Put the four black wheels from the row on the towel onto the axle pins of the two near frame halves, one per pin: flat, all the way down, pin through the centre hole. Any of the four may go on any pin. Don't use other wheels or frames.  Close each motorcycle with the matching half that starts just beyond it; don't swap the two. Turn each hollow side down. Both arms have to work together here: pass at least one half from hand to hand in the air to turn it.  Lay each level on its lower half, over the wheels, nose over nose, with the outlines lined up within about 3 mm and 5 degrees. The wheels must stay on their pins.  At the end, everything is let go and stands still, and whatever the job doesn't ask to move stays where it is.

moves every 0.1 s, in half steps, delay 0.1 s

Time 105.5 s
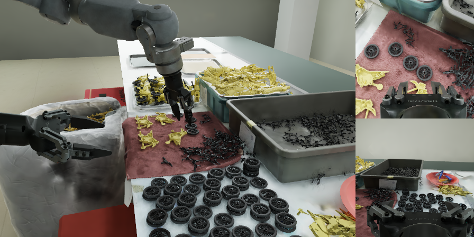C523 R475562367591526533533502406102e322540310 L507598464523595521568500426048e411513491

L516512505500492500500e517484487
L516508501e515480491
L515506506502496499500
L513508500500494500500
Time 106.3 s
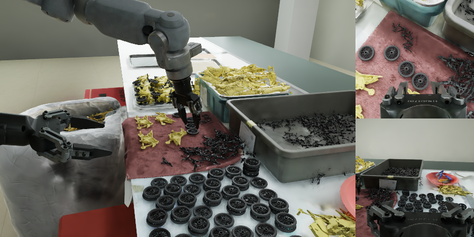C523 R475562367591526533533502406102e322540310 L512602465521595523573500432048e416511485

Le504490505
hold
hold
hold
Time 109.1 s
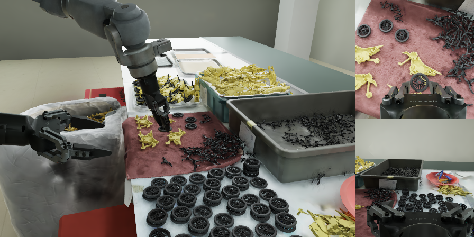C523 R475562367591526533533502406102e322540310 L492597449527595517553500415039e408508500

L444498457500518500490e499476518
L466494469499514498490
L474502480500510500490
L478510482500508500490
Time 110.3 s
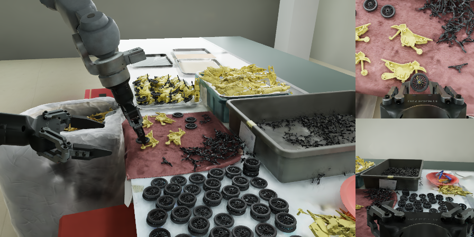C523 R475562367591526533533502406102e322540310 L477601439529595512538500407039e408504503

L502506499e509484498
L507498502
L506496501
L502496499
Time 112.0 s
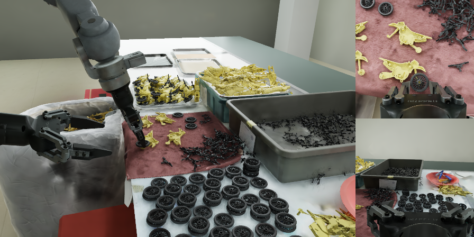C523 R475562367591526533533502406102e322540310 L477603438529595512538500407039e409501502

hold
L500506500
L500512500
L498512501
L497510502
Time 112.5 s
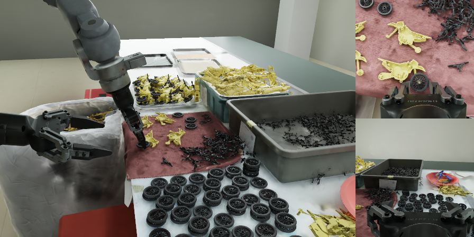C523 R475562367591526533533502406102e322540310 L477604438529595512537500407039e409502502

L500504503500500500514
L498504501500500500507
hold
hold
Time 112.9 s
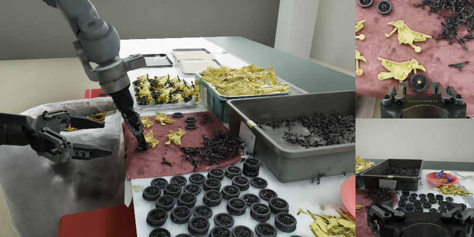C523 R475562367591526533533502406102e322540310 L477605438529595511537500407046e409502502

hold
hold
L507462509
L515424516
L539434531
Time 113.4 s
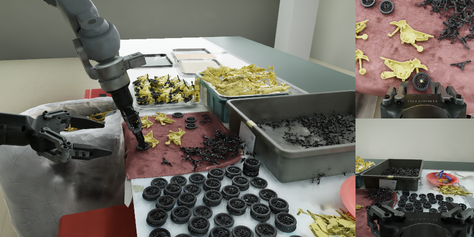C523 R475562367591526533533502406102e322540310 L477601440528595512538500407045e409501503

L549474540
L545498551
L552496554
L554498554
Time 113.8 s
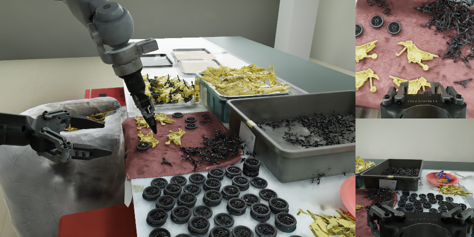C523 R475562367591526533533502406102e322540310 L485596447529595511537500407045e409496506

L552500554
L552500554
L554498554
L553498552
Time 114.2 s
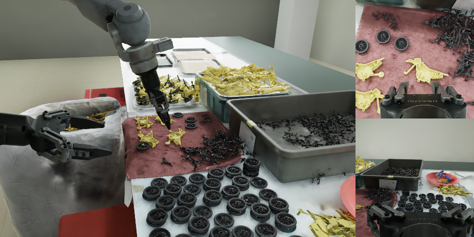C523 R475562367591526533533502406102e322540310 L495597457529595511537500407045e409495506

L553498552
L550500548
L545498546
L531498534
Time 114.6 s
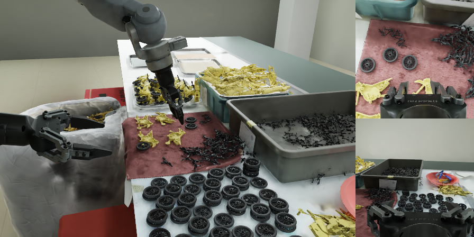C523 R475562367591526533533502406102e322540310 L504598467529595511537500407045e410495504

L524504524
L520510520
L516512518
L512512516
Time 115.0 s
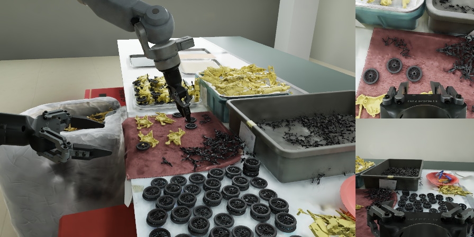C523 R475562367591526533533502406102e322540310 L509599472529595511537499407045e412495503

L510510510e511488489
L509508508e513484490
L511502511
L511502511
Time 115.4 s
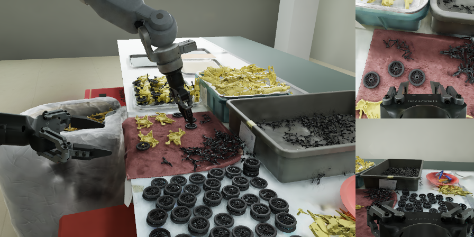C523 R475562367591526533533502406102e322540310 L510601474529595511537500407045e413494501

L509504508
L506502505
hold
hold
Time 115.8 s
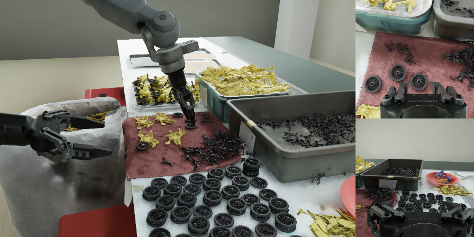C523 R475562367591526533533502406102e322540310 L512601476529595512538500407045e414494500

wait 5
L500514500
L500526503
L498528504
L501520504
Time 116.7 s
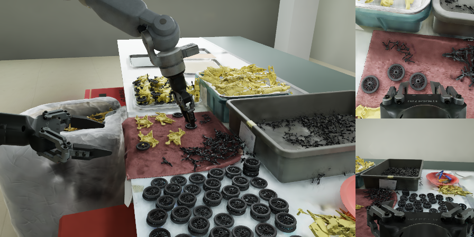C523 R475562367591526533533502406102e322540310 L512605475529595511537500407045e414495499

L501510502
L500506500
L501502502500498500486e506488495
L501502502500498500486e508486497
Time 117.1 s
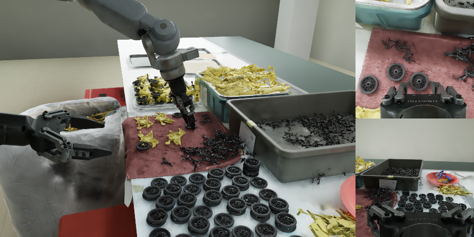C523 R475562367591526533533502406102e322540310 L512607475529595511538500407044e415496498

L502500503502500499490
L501498502500500500493
L499500498500500500493
L500500500500500500493
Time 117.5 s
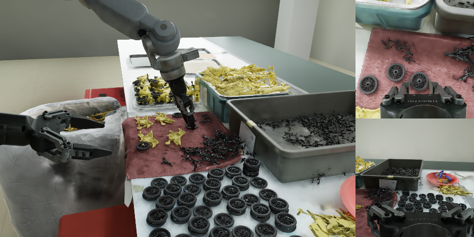C523 R475562367591526533533502406102e322540310 L512607475529595512538500407039e415494498

L488460501
L476422498
L458434492
L439472477
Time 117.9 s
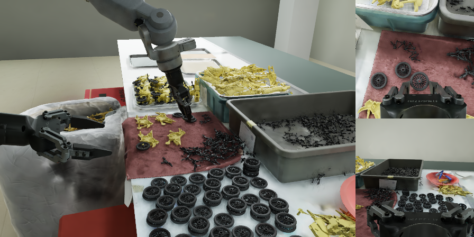C523 R475562367591526533533502406102e322540310 L509598477529595513539501408039e412490503

L424498478
L427498481
L425498482
L427500483
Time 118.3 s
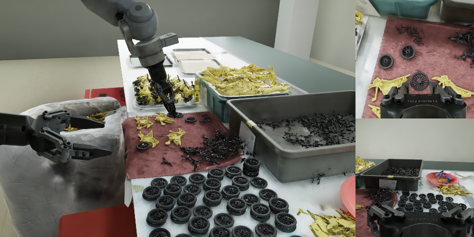C523 R475562367591526533533502406102e322540310 L495596475529595512539500408039e405488512

L427500483
L428500485e457512533
L432502484e459516529
L454502483
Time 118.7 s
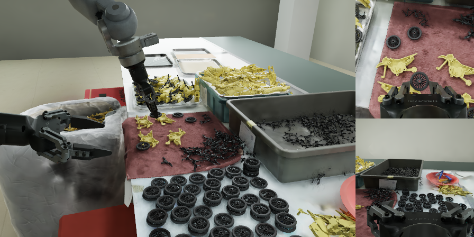C523 R475562367591526533533502406102e322540310 L481596473529595513538501408039e397488519

L467506487
L472512494
L471516495
L474516495
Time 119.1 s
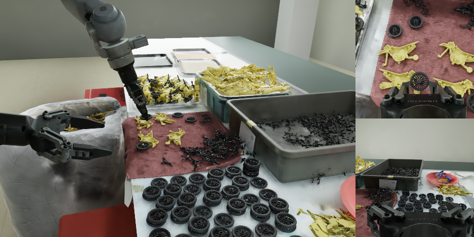C523 R475562367591526533533502406102e322540310 L475598472529595512538500407039e393489522

L479512496
L482510496
L484510495
L486510495
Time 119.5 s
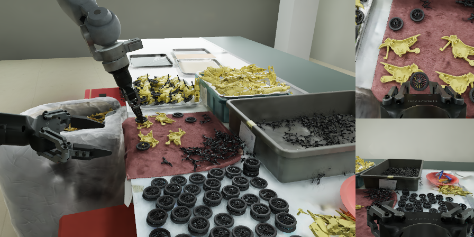C523 R475562367591526533533502406102e322540310 L471600471529595512538500407039e392490522

L490512497
L496512498
L497510500
L500506500
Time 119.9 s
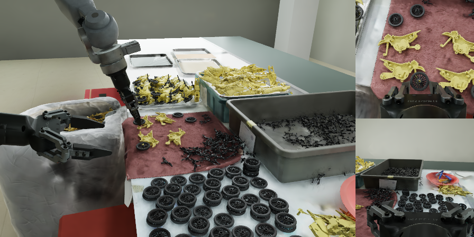C523 R475562367591526533533502406102e322540310 L470602471529595512538500407039e392491523

hold
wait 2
L496504498
L496506498
L496510498
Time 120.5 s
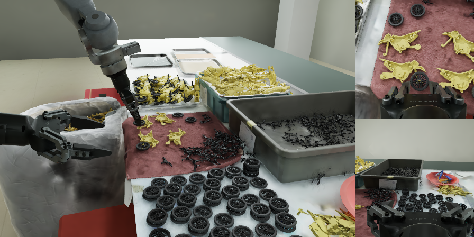C523 R475562367591526533533502406102e322540310 L470602471529595512538500407039e392491522

L499512498
L499508498
hold
hold
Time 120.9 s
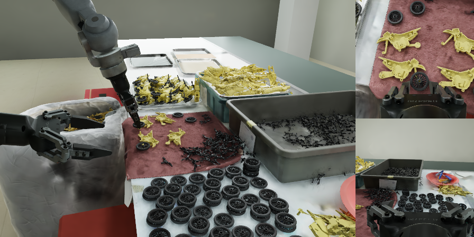C523 R475562367591526533533502406102e322540310 L469604471529595512538500407039e392492522

hold
L500506500
L500510500
L498510501
L500506500
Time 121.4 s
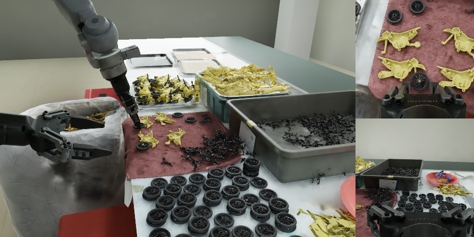C523 R475562367591526533533502406102e322540310 L469605471529595512537500407039e392492522

L500504500500500500514
L500502500500500500507
hold
hold
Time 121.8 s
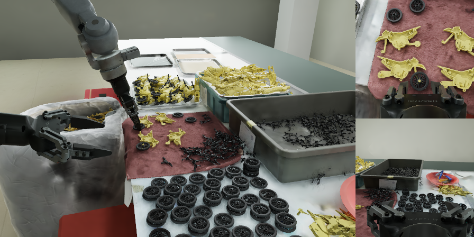C523 R475562367591526533533502406102e322540310 L469605471529595512537500407047e392492522

hold
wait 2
L509462508500502500500
L518424517500506500500
L543434533500514497500
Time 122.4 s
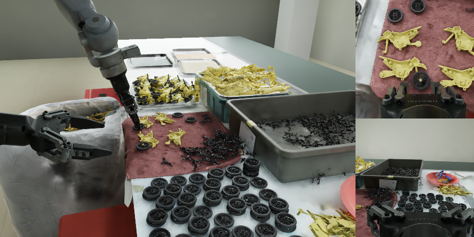C523 R475562367591526533533502406102e322540310 L469602472528595511536500407046e392491522

L555474541499520498500
L552498551500518500500e497498502
L555500558502516499500e500498500
L557500554500516500500
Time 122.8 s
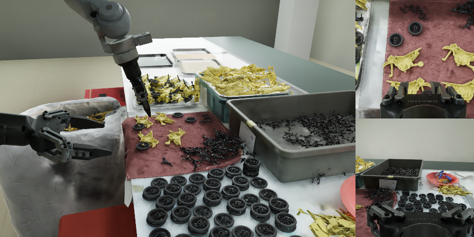C523 R475562367591526533533502406102e322540310 L479596479530595507523500403046e391487524

L556500556500516500500
L556500556502518499500
L552502554502518499500
L547502547502514499500e531470484
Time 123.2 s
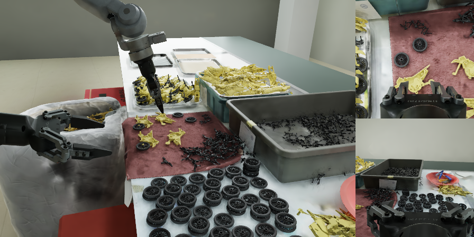C523 R475562367591526533533502406102e322540310 L489597488531595502508499400046e393486523

L535500539500508500500e531462484
L529504534503508500500
L522510528503506500500
L517512519500504500500
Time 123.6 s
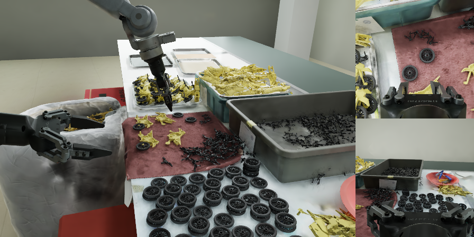C523 R475562367591526533533502406102e322540310 L496598495531595500501499400046e398482519

L513510517500504500500e522478483
L511508514e524472482
L512502516502504499500
L513504513
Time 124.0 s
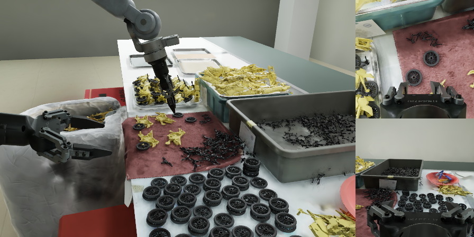C523 R475562367591526533533502406102e322540310 L499601497531595498498499400046e402479516

L511506514502504499500e519482483
L509506508e524478479
L506500511
L505496506
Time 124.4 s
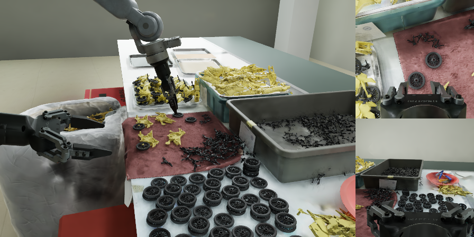C523 R475562367591526533533502406102e322540310 L500602499532595498495499400046e405477514

L503498500
L503496500
L503496500
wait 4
L501512502
L502524503
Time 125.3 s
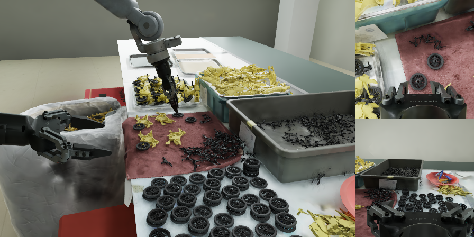C523 R475562367591526533533502406102e322540310 L501602499532595498495500400046e406476513

L500530503
L497524502e520496480
L498514501e521486478
L501506504
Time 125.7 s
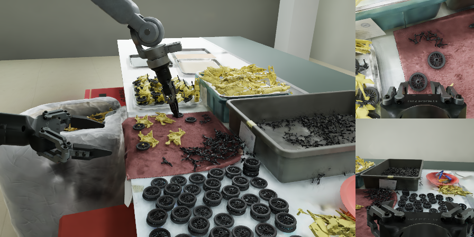C523 R475562367591526533533502406102e322540310 L501606499532595498496499400046e408477511

L501502504501500502486
L500502500500500500486
L499502498500500500490
L497502500500500500493
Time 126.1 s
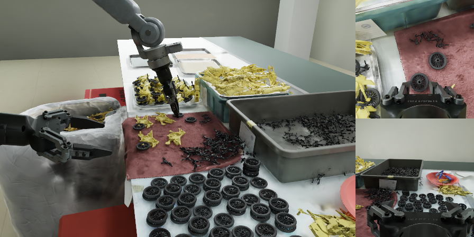C523 R475562367591526533533502406102e322540310 L501607499532595498495500400039e409476510

L497502500500500500493
L498502501500500500493
L492466499500502500490
L483430498
L464438490500506500490
L439472477498510501504e468446524
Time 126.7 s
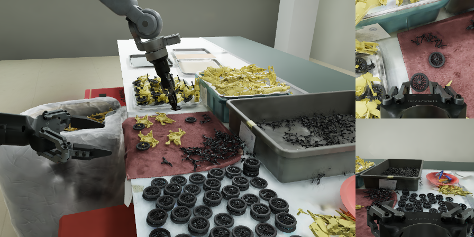C523 R475562367591526533533502406102e322540310 L499599500532595498495500400039e406470513

L433496476500510503500e478456514
L437496478500510500490
L434498477500510500490
L434502480498510501504
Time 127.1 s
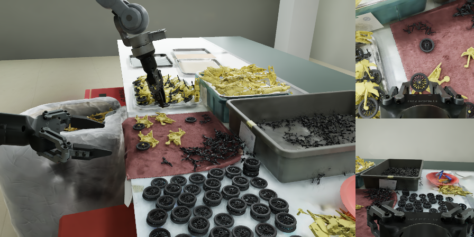C523 R475562367591526533533502406102e322540310 L487596497531595497488500401039e400463518

L439500477498510501500
L440498478498508501490e475474514
L444500480500508500490e479474509
L465498487500506500504
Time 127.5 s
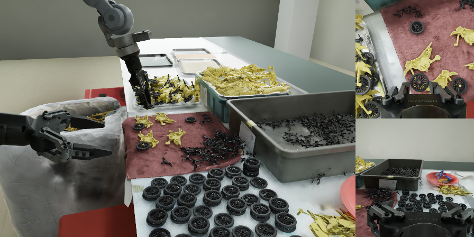C523 R475562367591526533533502406102e322540310 L475597494531595495483500402039e394459522

L473508491
L478512492499504498490
L477516493
L478516494498502501504e506494495
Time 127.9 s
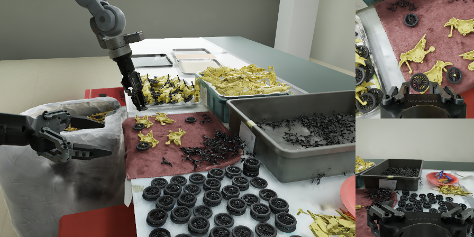C523 R475562367591526533533502406102e322540310 L469598492531595494480500402039e392458523

L485510494e509490493
L489506496500504500490
L491506495
L492506496500502500504
